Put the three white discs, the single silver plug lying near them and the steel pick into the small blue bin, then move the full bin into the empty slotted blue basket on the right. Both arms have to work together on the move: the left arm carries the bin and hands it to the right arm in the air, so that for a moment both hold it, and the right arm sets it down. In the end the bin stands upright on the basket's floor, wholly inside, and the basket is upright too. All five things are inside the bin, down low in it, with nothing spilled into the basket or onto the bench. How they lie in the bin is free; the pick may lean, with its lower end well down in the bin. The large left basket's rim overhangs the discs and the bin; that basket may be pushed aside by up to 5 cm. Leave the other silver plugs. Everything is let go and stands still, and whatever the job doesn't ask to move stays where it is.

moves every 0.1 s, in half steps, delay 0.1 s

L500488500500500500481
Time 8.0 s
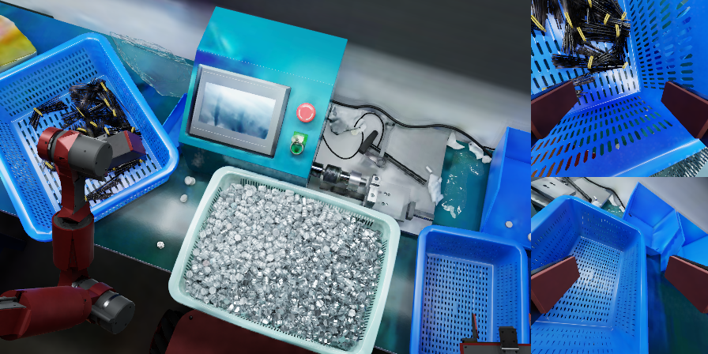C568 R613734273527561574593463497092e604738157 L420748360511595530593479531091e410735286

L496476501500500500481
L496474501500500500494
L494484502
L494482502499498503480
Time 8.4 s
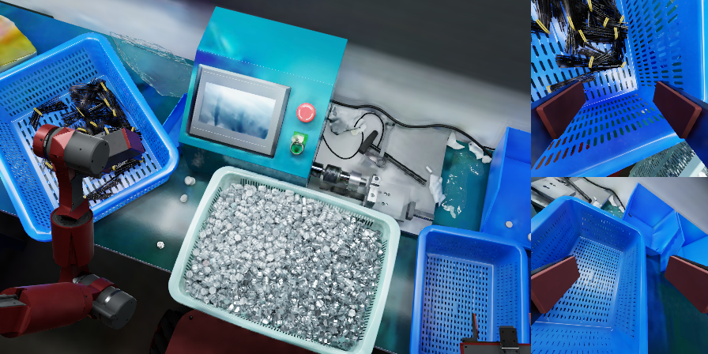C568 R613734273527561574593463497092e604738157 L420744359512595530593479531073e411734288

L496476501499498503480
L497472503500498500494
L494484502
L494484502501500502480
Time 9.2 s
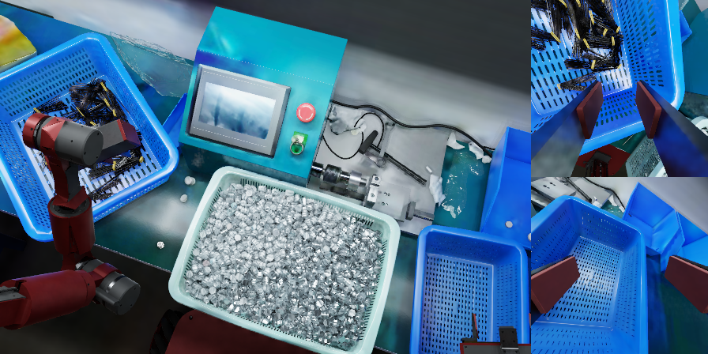C568 R613734273527561574593463497092e604738157 L420735359511595530593479531034e413730294

L496500501
L494500502
L494500502
L496500501
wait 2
L503498503503502503500e497502499
L517492507513514506500e487508494
L537486510522528509500e476516487
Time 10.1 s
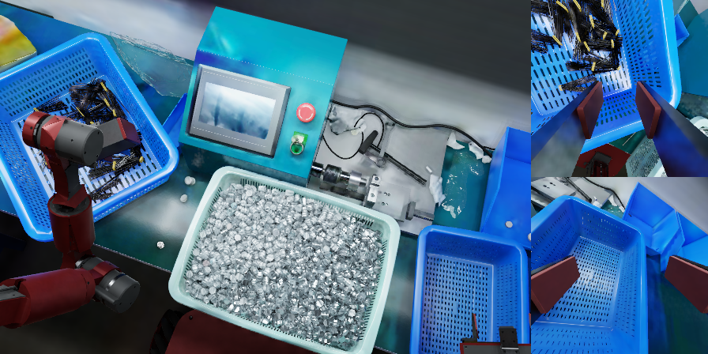C568 R613734273527561574593463497092e604738157 L421733360511594532594480528034e413730294

L561484506529538511500e468522482
L580482493531548510500e462526477
L593486474530554508500e462526475
L599490457529552505500e464526470
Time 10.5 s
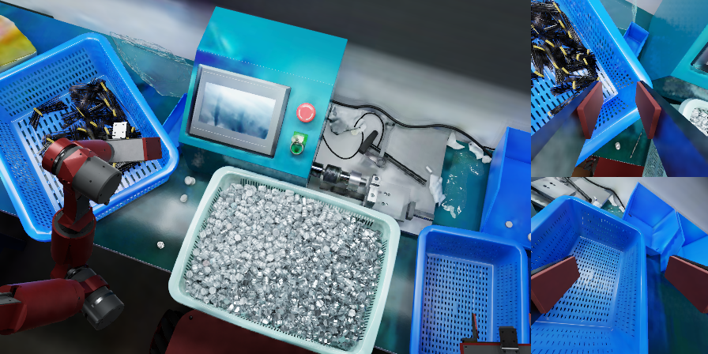C568 R613734273527561574593463497092e604738157 L435729360517586548598484493034e406734291

L593494446522548501500e467522473
L573498449515538499500e476516479
L543500466508524499500e485510486
L514502486503508501500e494504494
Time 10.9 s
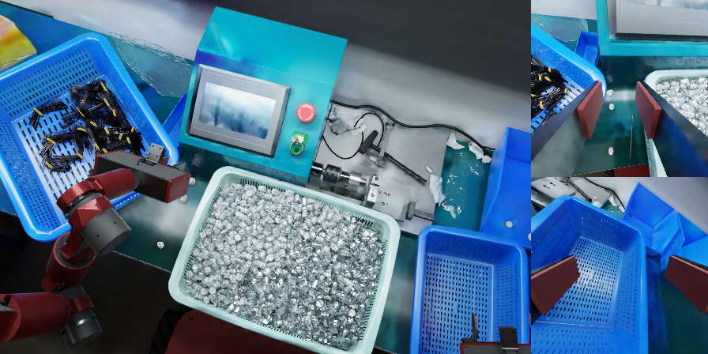C568 R613734273527561574593463497092e604738157 L453728350533579552591488461034e400738286

hold
hold
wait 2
L504520501498508507500e496502495
L515570501495526521500e492508484
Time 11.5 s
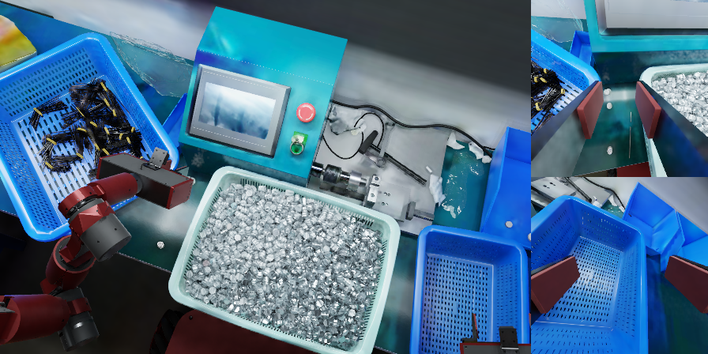C568 R613734273527561574593463497092e604738157 L454729349534579552590489457034e400739285

L519608500488538527500e489510476
L512590498488530521500e491508482
L504538499494512508500e497502492
L500508500
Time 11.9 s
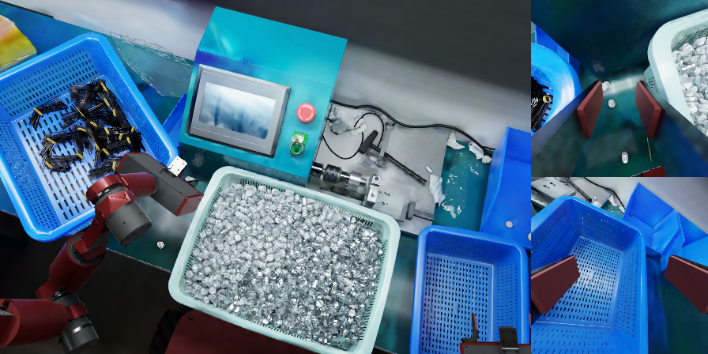C568 R613734273527561574593463497092e604738157 L457745349531586540580500440034e398740282

hold
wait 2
L490502508
L481502513
L486500509
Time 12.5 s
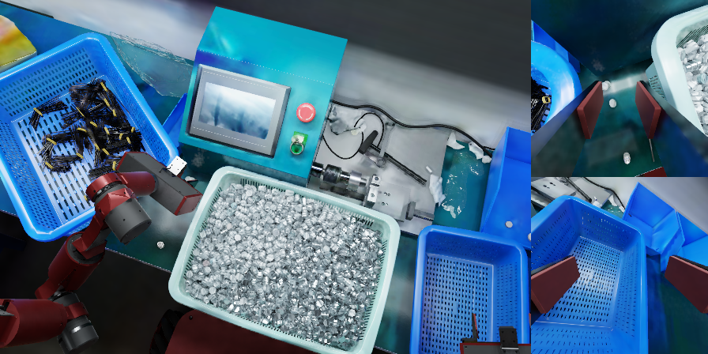C568 R613734273527561574593463497092e604738157 L455746350531587539579499439034e397740282

L484500508
L476500511
L474500511
L486500507
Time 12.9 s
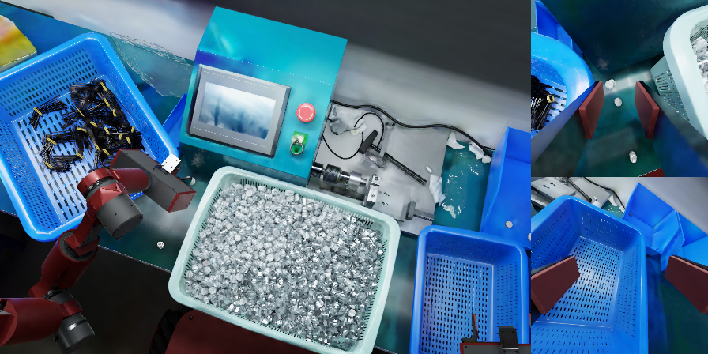C568 R613734273527561574593463497092e604738157 L453747351532587538579498438033e394740283

L500500500500500500500
L500500500500500500500
L487500507
L493500505
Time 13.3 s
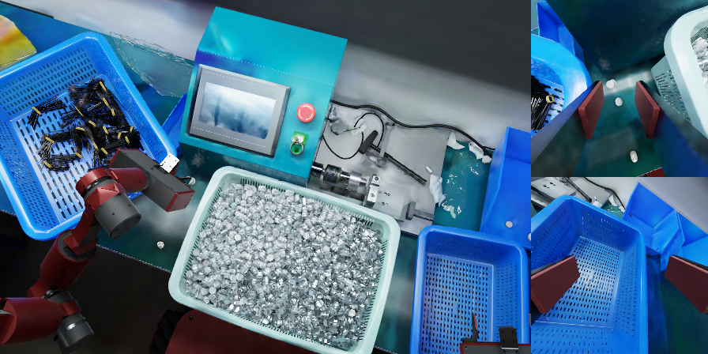C568 R613734273527561574593463497092e604738157 L452746351532587539579498439033e394740283

hold
hold
L496500501
L492500503
L491500503
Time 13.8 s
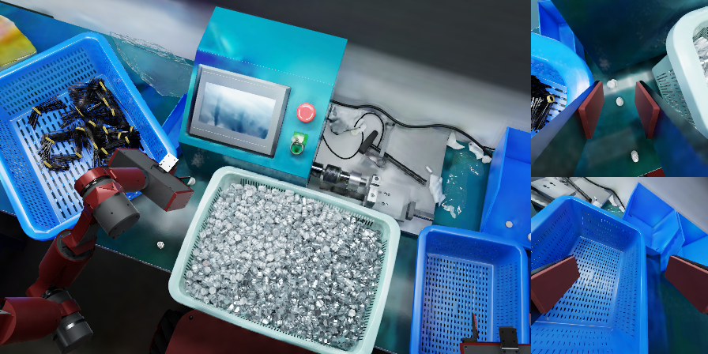C568 R613734273527561574593463497092e604738157 L452746351532586539579498439033e393740283

L487500507
L484500508
L482500509
L482500509
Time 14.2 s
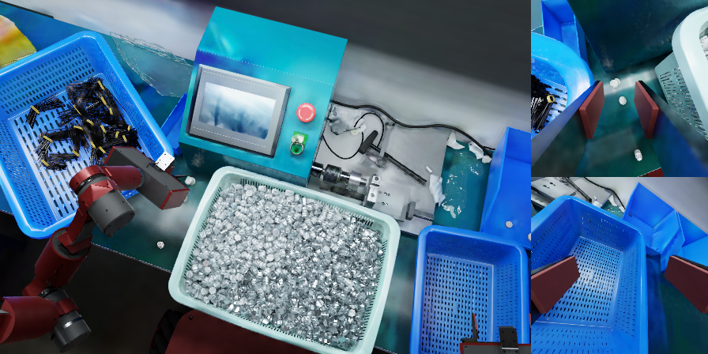C568 R613734273527561574593463497092e604738157 L450746352532587538579498438032e391740283

L482500509
L485500505
L487500505
L487500507
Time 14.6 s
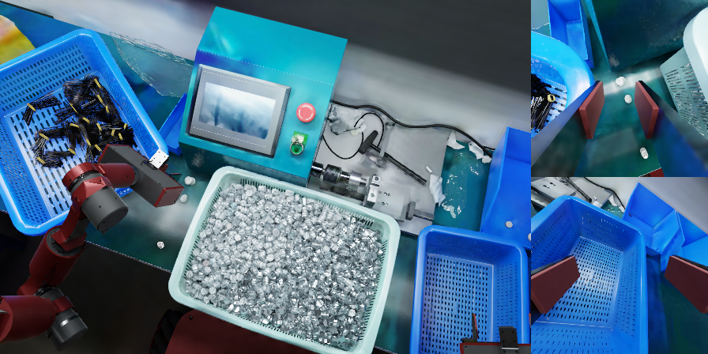C568 R613734273527561574593463497092e604738157 L447747353532587538579498438032e389740284

L487500507
L491500503
L491500503
L491500503
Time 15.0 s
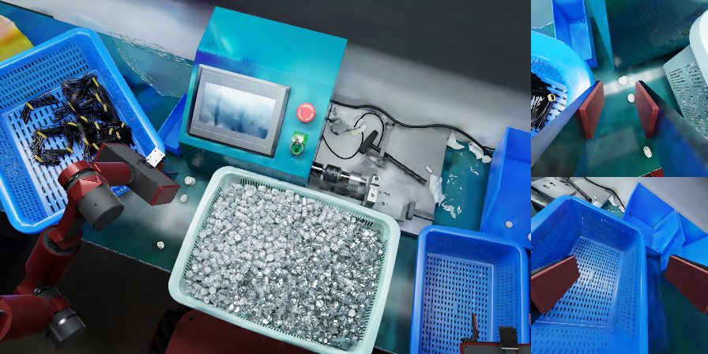C568 R613734273527561574593463497092e604738157 L445747354532587538579498438032e388740284

L489500506
L495502504
L496500501
L505492496
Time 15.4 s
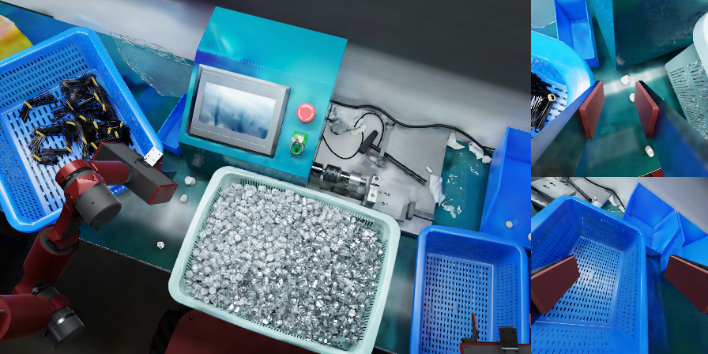C568 R613734273527561574593463497092e604738157 L444747355532587538579498438032e388739284

L513486489
L514486491
L507494495
hold
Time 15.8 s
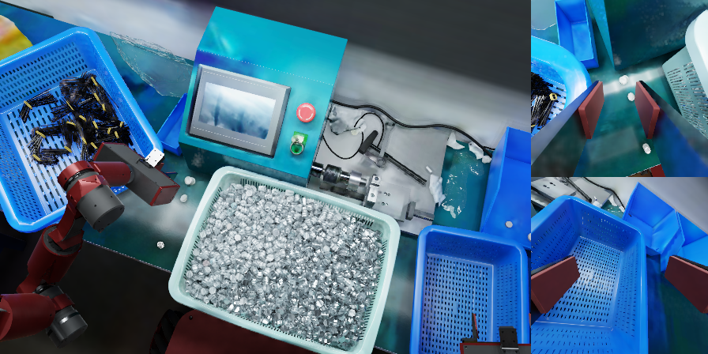C568 R613734273527561574593463497092e604738157 L445745354531587539579499439033e389739285

hold
hold
L502500499500498500500e502500499
L498506494496490499500e504502499
L496512489489480498500e508502497
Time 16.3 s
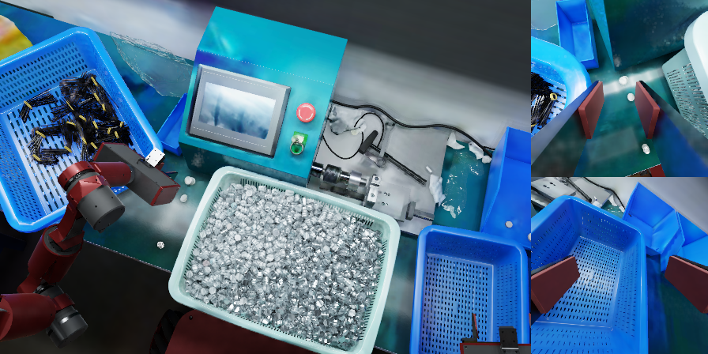C568 R613734273527561574593463497092e604738157 L445745353530587539581498441033e390739285

L495516485485472495500e511502496
L493518481483466493500e513502493
L491520475479460495500e515502495
L491520474477458495500e518500496
